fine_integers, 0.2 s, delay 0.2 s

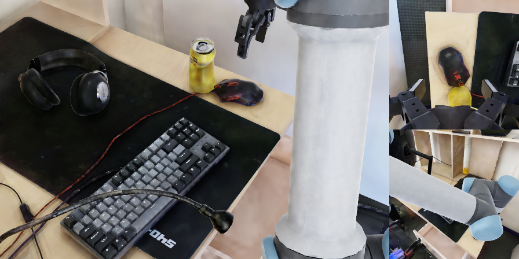R 449 -422 140, 4 15 -99, 2 99 16, 85. Camera 88 448 852, 35 -60 -72, -86 -50 0
44872,-42226,13988,399,30987,2421,8480

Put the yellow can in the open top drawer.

57126,-38531,18333,-4122,31153,17,8493
